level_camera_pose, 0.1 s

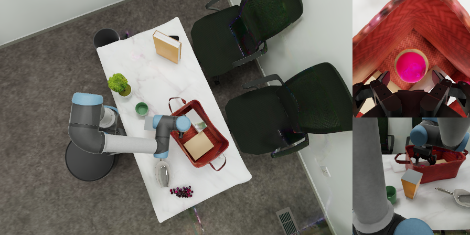R 36 1405 93, 0 100 1, 14 0 99, 85. Camera 1508, 0 99 11, 100 0 0
R509851273500600501514500599085

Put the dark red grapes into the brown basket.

R509833269500600500513500599085
